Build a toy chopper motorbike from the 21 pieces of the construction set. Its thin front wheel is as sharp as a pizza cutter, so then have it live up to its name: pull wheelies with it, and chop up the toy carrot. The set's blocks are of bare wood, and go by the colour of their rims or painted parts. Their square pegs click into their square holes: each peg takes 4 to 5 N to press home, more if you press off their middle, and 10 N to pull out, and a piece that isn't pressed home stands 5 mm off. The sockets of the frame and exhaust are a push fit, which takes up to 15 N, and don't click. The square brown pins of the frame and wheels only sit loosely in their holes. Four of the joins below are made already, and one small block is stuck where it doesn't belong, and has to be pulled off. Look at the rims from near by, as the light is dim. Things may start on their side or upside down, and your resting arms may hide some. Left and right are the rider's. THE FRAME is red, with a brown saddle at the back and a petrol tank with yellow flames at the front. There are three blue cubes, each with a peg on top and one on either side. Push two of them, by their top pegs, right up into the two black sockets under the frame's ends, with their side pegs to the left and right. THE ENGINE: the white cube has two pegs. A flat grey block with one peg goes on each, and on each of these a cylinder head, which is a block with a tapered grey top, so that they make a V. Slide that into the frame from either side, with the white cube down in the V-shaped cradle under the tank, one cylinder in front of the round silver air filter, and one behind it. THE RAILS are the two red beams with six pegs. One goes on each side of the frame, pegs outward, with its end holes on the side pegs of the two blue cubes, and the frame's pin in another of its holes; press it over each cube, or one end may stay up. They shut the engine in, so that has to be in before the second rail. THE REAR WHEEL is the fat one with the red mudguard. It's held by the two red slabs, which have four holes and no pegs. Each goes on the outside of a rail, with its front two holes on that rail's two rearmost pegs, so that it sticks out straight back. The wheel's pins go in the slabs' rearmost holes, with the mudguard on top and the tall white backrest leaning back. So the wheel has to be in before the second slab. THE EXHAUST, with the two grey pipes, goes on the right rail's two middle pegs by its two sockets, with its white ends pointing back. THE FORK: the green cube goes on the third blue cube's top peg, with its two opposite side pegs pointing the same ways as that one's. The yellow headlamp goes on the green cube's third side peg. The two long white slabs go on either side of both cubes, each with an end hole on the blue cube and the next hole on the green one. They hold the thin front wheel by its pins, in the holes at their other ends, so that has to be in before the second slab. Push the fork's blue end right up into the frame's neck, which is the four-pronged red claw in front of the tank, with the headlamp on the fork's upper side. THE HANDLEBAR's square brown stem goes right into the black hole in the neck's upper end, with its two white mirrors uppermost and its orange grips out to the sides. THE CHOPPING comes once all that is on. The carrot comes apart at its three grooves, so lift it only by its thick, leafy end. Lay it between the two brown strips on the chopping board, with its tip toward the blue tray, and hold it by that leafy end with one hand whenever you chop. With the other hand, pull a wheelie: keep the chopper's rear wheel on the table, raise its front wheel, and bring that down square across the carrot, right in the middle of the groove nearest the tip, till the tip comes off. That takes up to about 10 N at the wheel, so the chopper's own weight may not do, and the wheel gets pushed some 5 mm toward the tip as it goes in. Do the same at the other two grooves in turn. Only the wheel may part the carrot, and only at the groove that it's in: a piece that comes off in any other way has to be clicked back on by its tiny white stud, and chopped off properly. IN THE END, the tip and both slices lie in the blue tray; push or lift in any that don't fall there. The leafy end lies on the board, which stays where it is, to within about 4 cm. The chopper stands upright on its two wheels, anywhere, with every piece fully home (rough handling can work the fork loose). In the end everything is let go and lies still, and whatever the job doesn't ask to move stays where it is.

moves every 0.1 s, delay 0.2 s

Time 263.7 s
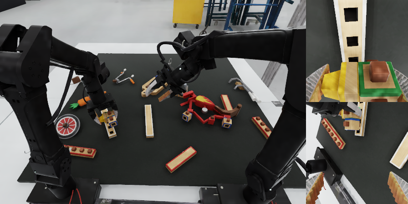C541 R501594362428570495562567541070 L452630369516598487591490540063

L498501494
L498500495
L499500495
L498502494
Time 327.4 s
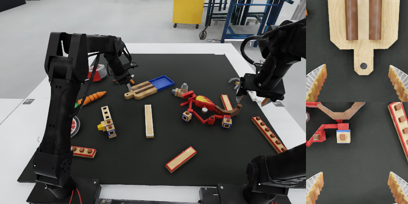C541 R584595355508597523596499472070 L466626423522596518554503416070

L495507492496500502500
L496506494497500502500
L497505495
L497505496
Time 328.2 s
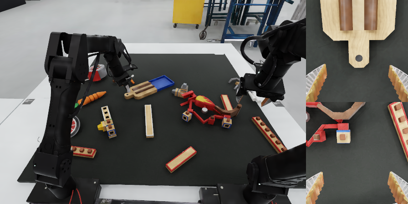C541 R584595355508597523596499472070 L465626421520597514554502416070

L489503488499495500500
L476499476501489498491
L467492472505483497491
L456488463508476495489
L451486463511472495494
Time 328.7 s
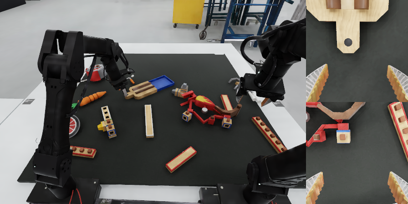C541 R584595355508597523596499472070 L458628410518598510559497419062

L449489461512469495490
L449490460513469494493
L449492459513469495490
L448491459513469495494
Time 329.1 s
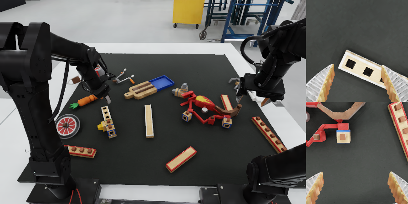C541 R584595355508597523596499472070 L440624391516596521580500440049

L449491459512470495500
L448491456512471495500
L453493456511473495500
L458494457510476495500
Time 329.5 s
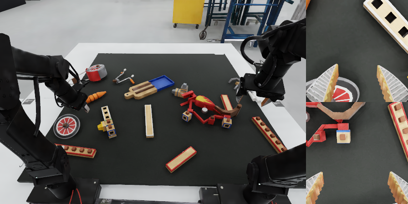C541 R584595355508597523596499472070 L421621373507593535596503471043

L472496469508483495500
L483499478506490495500
L498503490503498495500
L505504496501501495500
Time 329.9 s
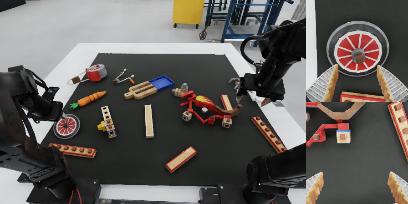C541 R584595355508597523596499472070 L407619361497590544600505496043

L508504501501503495500
L508504502501503495500
L507504502501503496500
L506504502501502496500
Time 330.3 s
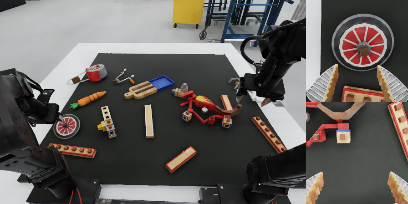C541 R584595355508597523596499472070 L406619359497589545600504499043

L506504502501502496500
L506504502501502496500
L506504502501502496500
L506504501501502496500
L506504501501502496500
L505503502501501496500
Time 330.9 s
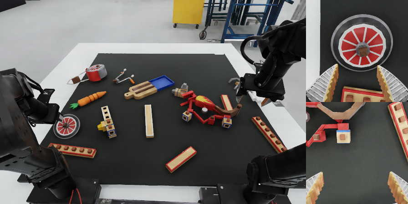C541 R584595355508597523596499472070 L406619359498589546600503498043

L504503502501501497500
L503503502
L503503502
L503502502
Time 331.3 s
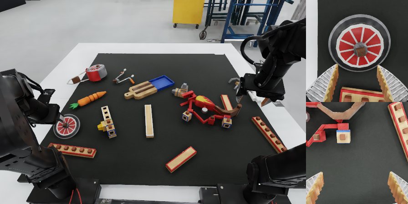C541 R584595355508597523596499472070 L407619359499589546600502498043

L503503502
L503503502
L503503502
L503502502
L503502502
L502502502
L502502501
L502502501
L502502501
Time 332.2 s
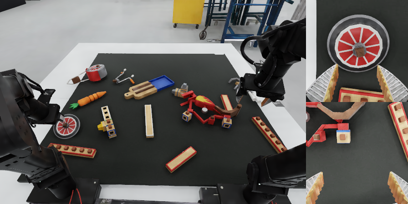C541 R584595355508597523596499472070 L407619359500589546600502497043

L502505503500499498500
L502507504500497498500
L502513509500492498500
L501518514501487499500
L499521517501484500500
L494520518501482501500
L490512517502485503500
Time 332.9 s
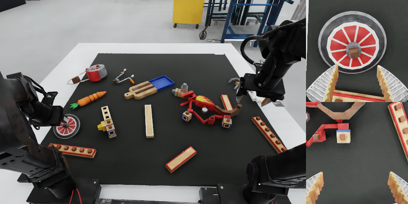C541 R584595355508597523596499472070 L410623359501589545600498502043

L489510516503488504500
L489509515503491504500
L491511513502493503500
L492510512502495503500
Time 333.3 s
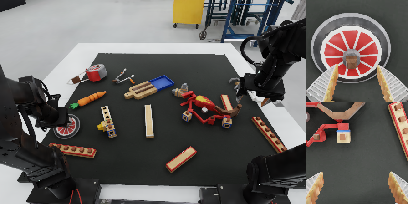C541 R584595355508597523596499472070 L410629363497589545599496514043

L493508512502497504500
L493507511502497504500
L493507510501498504500
L494507509501498504500
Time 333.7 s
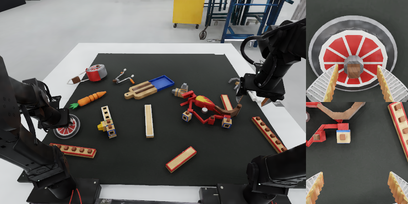C541 R584595355508597523596499472070 L409632365496589545599496516043

L494507509501498503500
L495505508501498503500
L495503506501498503500
L496502505501498503500
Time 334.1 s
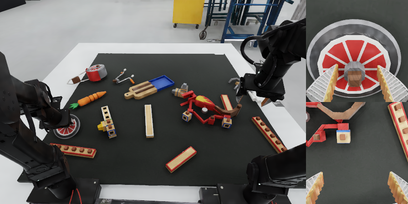C541 R584595355508597523596499472070 L409633366496589545599496516043

L496502505501498503500
L496502504501498503500
L496501504500498503500
L496501504500498503500
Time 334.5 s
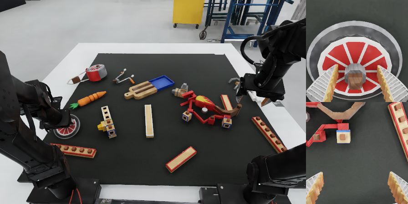C541 R584595355508597523596499472070 L409633366496589546599496516043

L496501504500498503500
L496501504500498503500
L496501504500498503500
L496501504500498503500
L496501504500498503500
L497500503
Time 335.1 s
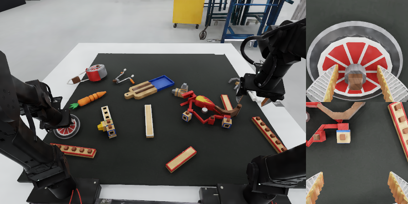C541 R584595355508597523596499472070 L408634366495589545599497517043

L497499503
L498499502
L498499502
L499499502
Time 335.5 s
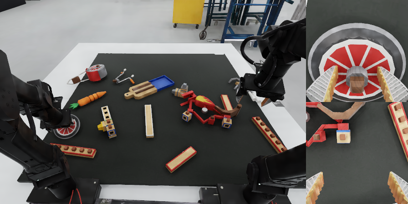C541 R584595355508597523596499472070 L408634367493589545598499518043

L499499502
L499499502
L499499502
L499499502
L499499502
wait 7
L500499501501500500460
L500499501501500500460
L500499501501500500480
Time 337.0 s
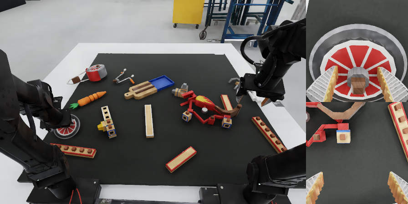C541 R584595355508597523596499472070 L408634367492589545598499518033

L500499501501500500480
L500499501501500500480
L500496501
L500493501
L501482502500502500490
L502472503499503501490
L507466509497511503490
L513468511494518505490
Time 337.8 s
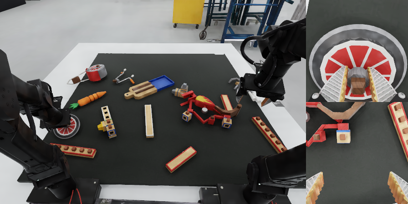C541 R584595355508597523596499472070 L408632368492589545598499518022

L519481512488527507490
L523492511483532509490
L524500511481536510490
L524501510481539511490
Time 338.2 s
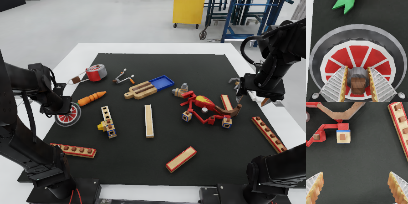C541 R584595355508597523596499472070 L412622376496590544600506496022

L522499511482540511490
L521498511482541511490
L521499510482541510490
L521499509482542510490
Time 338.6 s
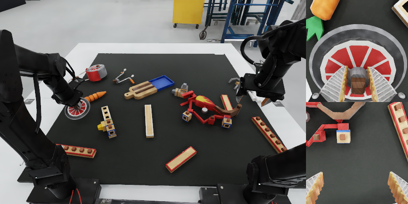C541 R584595355508597523596499472070 L420622384501595532590514458022

L521500506481542510490
L520500504481542509490
L516504499482536507490
L511507494484530506490
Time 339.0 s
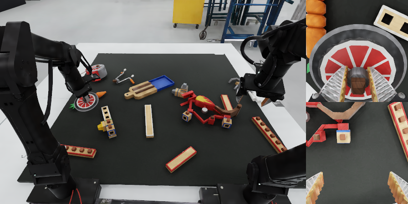C541 R584595355508597523596499472070 L427621393501598521564515425022

L505512487486520504490
L502515485489513503490
L500513485491508502490
L499511486492505501490
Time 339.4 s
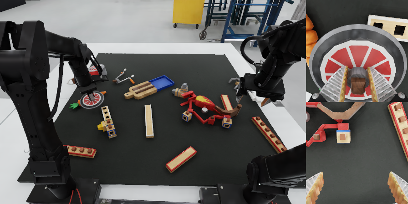C541 R584595355508597523596499472070 L430623396500599513545512412022

L500509487493504501490
L500509487493503501490
L500507487493503501490
L500507487493503500490
